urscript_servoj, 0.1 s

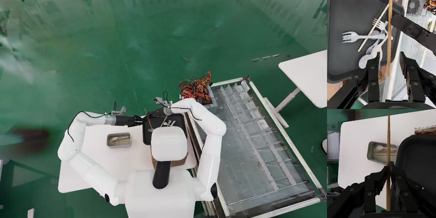R joints 124 -72 -90 58 -62 -59 117, 545 88 430, 26 64 -73, 22 -77 -60, 5. L joints -131 39 110 -57 27 73 -106, 483 114 455, 24 -76 -61, 22 -57 79, 30. Camera -107 -27 1581, 52 0 -85, -3 -100 -2
servoj([2.1666, -1.2519, -1.5686, 1.0094, -1.0776, -1.0330, 2.0497]) # right
rq_move(243) # right
servoj([-2.2870, 0.6734, 1.9181, -0.9875, 0.4772, 1.2804, -1.8419]) # left
rq_move(175) # left

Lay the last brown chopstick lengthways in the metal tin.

rq_move(255) # right
servoj([-2.2878, 0.6734, 1.9178, -0.9935, 0.4755, 1.2778, -1.8459]) # left
rq_move(173) # left
